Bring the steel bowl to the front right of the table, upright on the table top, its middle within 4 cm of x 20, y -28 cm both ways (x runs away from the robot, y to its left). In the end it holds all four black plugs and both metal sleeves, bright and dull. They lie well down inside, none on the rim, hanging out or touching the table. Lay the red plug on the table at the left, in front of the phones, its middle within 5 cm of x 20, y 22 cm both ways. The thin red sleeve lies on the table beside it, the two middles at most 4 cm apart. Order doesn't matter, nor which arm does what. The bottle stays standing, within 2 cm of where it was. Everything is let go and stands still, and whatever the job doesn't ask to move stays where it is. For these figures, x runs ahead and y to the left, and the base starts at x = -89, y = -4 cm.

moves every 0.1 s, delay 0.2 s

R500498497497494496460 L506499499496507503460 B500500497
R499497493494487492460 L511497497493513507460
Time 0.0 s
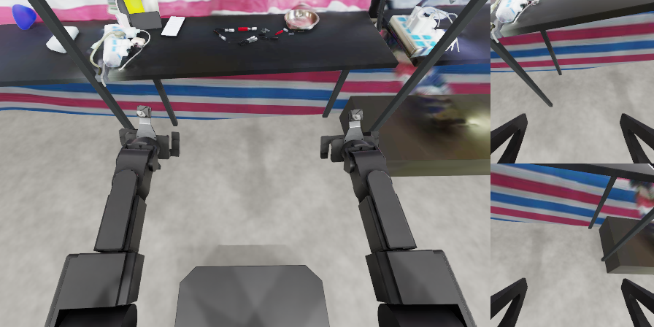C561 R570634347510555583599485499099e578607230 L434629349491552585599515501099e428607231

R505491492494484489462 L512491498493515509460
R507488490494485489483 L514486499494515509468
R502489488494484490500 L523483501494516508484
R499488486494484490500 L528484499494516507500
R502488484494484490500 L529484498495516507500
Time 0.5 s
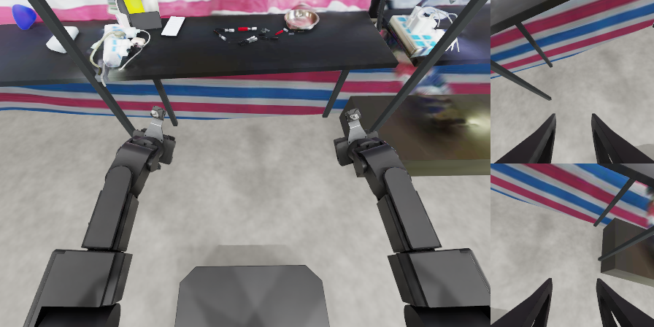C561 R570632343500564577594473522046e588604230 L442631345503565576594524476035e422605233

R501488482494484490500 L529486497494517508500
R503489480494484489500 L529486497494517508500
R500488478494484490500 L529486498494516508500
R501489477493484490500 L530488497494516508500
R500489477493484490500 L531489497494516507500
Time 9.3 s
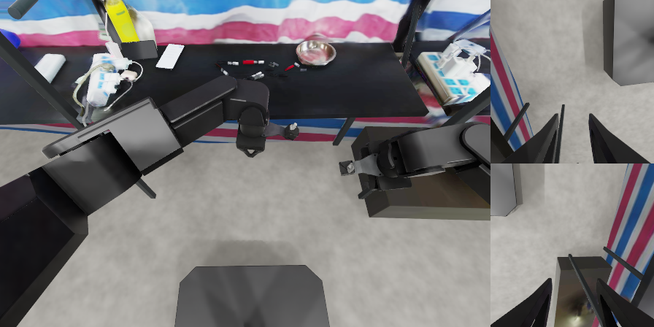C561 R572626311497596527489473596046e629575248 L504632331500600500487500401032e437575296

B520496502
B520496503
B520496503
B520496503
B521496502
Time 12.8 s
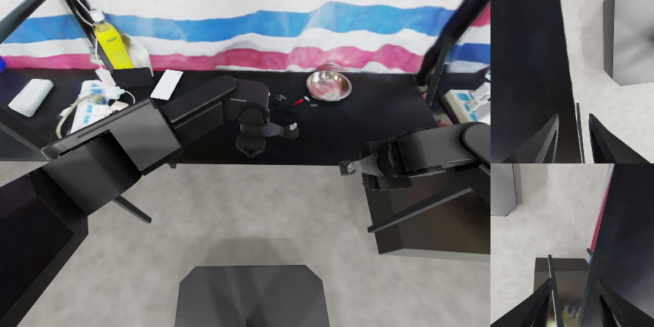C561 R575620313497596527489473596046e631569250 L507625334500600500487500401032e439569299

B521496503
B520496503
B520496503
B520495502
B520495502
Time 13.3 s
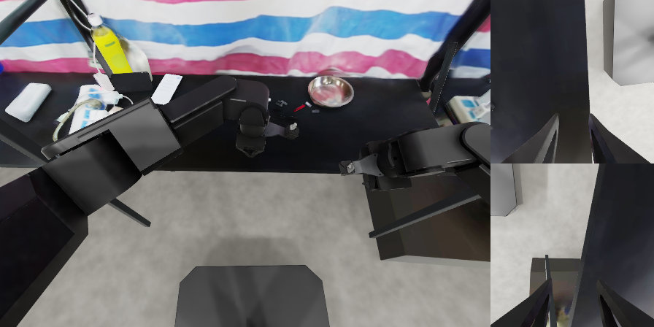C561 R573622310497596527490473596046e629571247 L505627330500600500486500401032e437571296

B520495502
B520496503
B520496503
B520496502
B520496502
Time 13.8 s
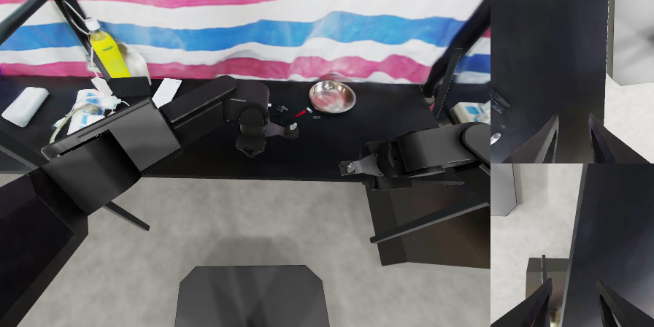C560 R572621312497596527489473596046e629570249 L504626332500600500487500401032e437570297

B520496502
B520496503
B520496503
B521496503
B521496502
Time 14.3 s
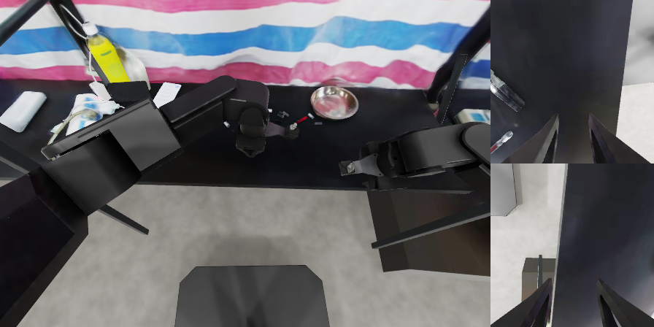C561 R572622310497596527489473596046e628571247 L503627330500600500487500401032e436570295

B521496502
B520496502
B520496503
B520496503
B520496503
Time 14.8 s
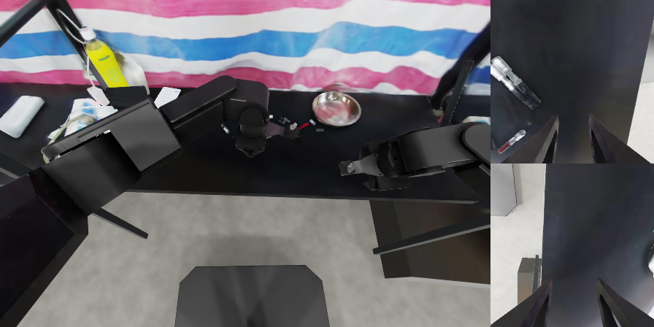C559 R571617314497596527490473596046e627566250 L503623334500600500486500401032e435566300

B520495502
B520495502
B520495502
B520496503
B520496503
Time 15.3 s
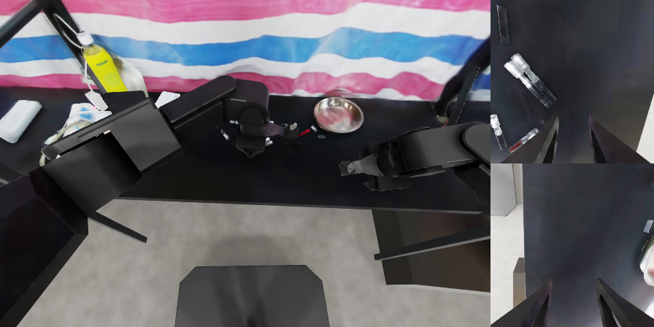C560 R574624315497596527490473596046e630573251 L506629335500600500486500401032e439573301

B520496502
B520496503
B520496503
B520496502
B521496502
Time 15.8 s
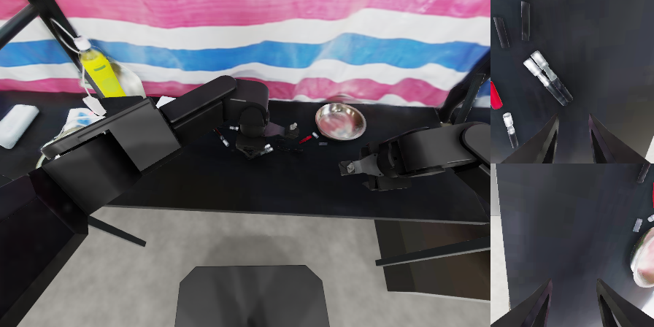C561 R573621312496596527488473596046e630570249 L504627331500600500488500401032e437570295

B521496502
B521496503
B520496503
B520496503
B520496502
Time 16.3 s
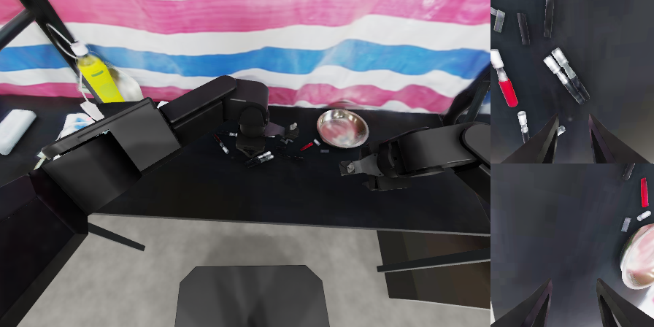C560 R573619314497596527489473596046e630568251 L505624334500600500488500401032e437568298

B520496502
B520496502
B520496503
B520495503
B520495502
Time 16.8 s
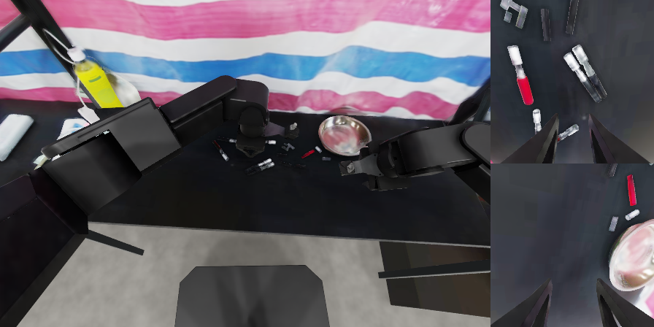C560 R571621313497596527490473596046e627570249 L503627334500600500486500401032e435570299

B520495502
B520496503
B520496503
B520496503
B520496502
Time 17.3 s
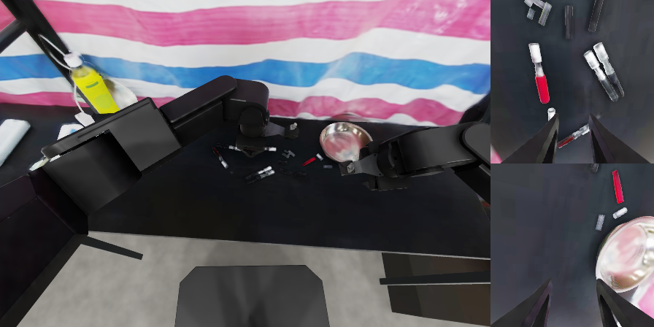C561 R572623309497596527490473596046e629572246 L504628330500600500487500401032e437572295

B520496502
B520496502
B520496503
B520496503
B520496503
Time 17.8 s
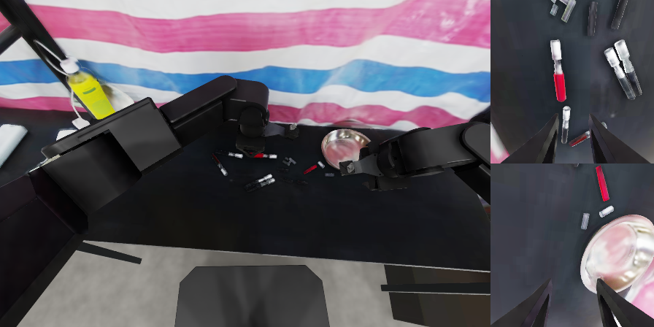C561 R571618313497596527489473596046e628567250 L503623333500600500487500401032e436567298

B520496502
B521496502
B516497502
B511498501
B506498501
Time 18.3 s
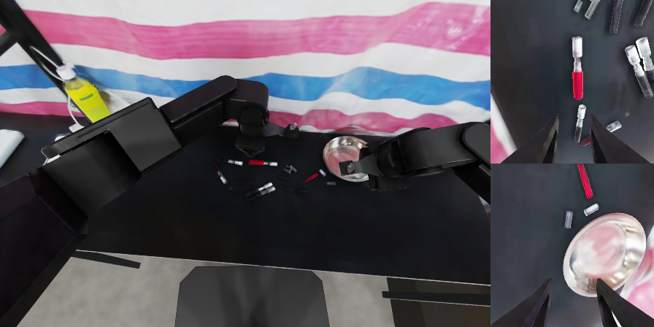C560 R572620313497596527489473596046e629569250 L504625333500600500487500401032e437569298

hold
hold
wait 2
R505505495 L504506496
R509511490 L509512492500499499500
R512519488 L512517488
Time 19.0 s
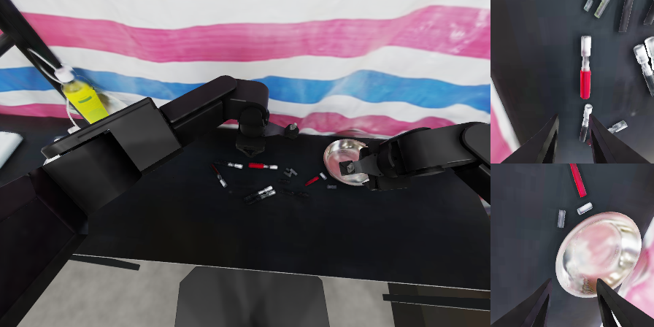C560 R574618310496596527489473596046e631567246 L506623330500600500487500401032e439567295

R509521490 L515521483498499500500e509496504
R506518494 L515519484e509491508
R503511496 L503509495501502503500
R501510498 L502502505
R499511500 L503505502e504490507
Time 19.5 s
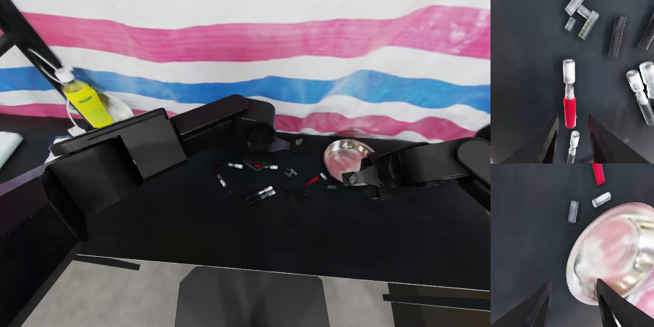C560 R578625307497596527489472595046e631567242 L511631324500600499489499401032e441567296

R498512499 L503508500e505489508
R494512498 L500506501
R494511498 L500504502
R495512497 L501505501
R495512498 L502507501
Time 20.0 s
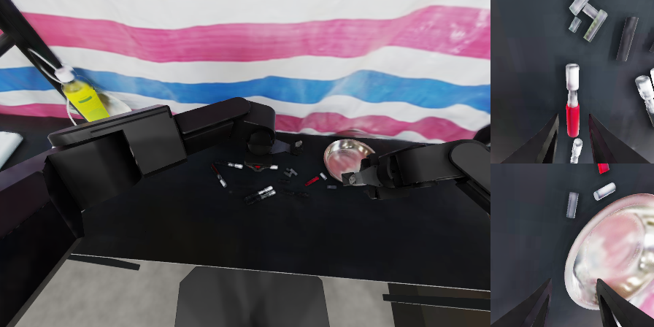C560 R579628309498596528489472595046e631568242 L511634325500600500489500401032e442564298

R494511496 L503507499e506493505
R493509495 L503504498e505493505
R500500500500500500500 L500500500 B500500500
L500500500500500500500
L501495500
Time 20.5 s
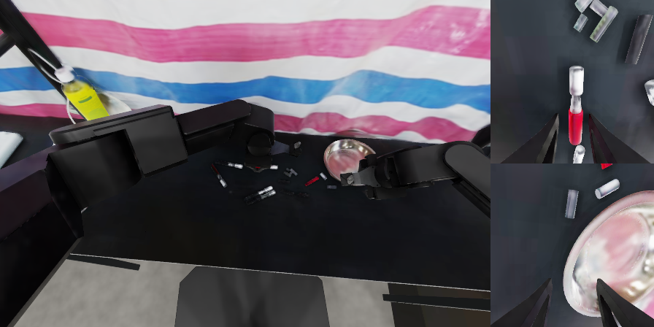C560 R580630310498596528489472595046e630569242 L511636325500600500490500400032e443564298

R498502498 L501495499
R498502498 L501496500
L501497501
L500497501
L500497501
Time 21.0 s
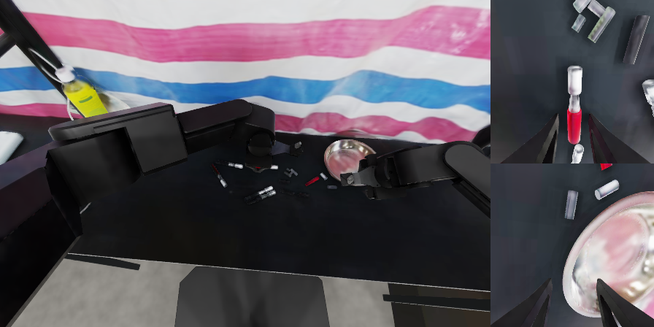C560 R580630310498596528489472595046e630569242 L511636325500600500491500400032e443563299

R498494495 L500498501500500500468
R496488491 L500498502500500500468
R492487490499499502500 L500498502501500500482
R494488492 L500499502500500500488
R499499497 L498488500500500500488e495488505
R499508500499499501500 L497477500500499500488e491482508
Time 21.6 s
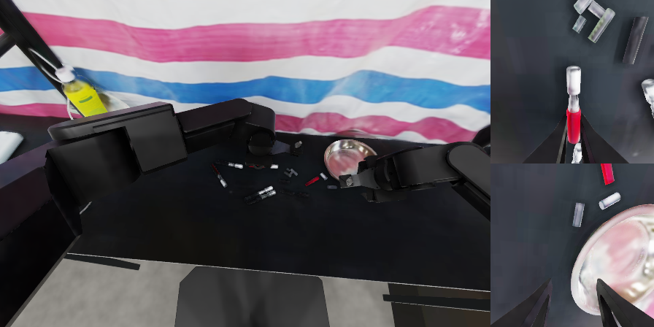C560 R578628307497596526490474596046e630569242 L511636325500600500490500400013e442562299

R501511502 L484474498502502501490
R501510503 L475479490
R496508501 L475486486
R494507501 L474491486e470485497
R496506501 L474493485e471483497
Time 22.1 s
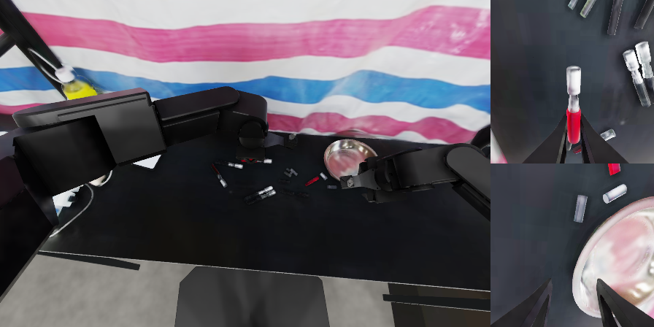C560 R579630307497596526490474596046e630569241 L504626324500600500492500400013e434556300

R496505500 L466494485501504501490
R496503500 L464499484
R495502500 L467501482
R496501500 L468503481e472489489
R496501500 L467504481e473487489
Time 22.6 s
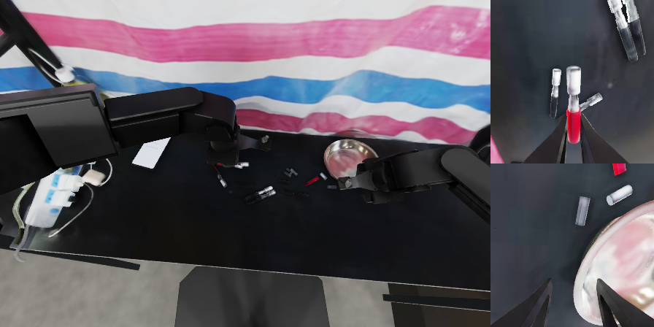C560 R579632308497597526490474596046e629570242 L489622319501600501492501400013e418550296

R496501500 L464502482500502502490
R497501500 L466499486
R498500501 L467500484
L467502483
L467504481
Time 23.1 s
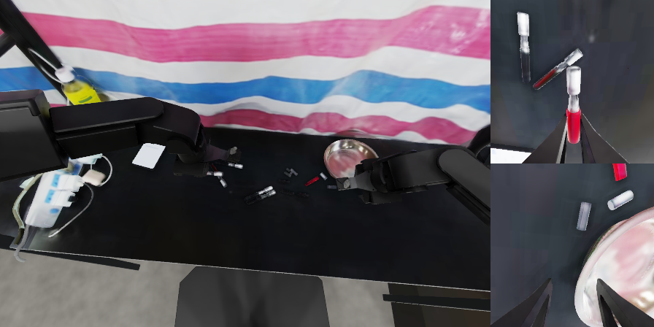C560 R578633307497597525490474596046e629571242 L472623312501600501491501400013e404545289

L466506481
L466509479498502501490
L466512478498502501490
L471517479497501501490
L478518481497501501490
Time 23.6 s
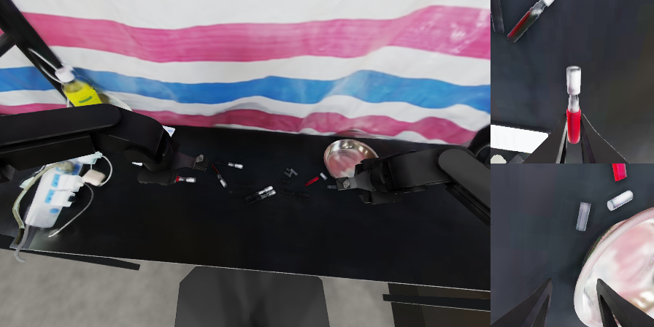C560 R578633308497597525490474596046e629571242 L455622308501600503490503401013e392540279

L484519484
L485517486
L486515488497500502490
L490515490498499502490
L494516492
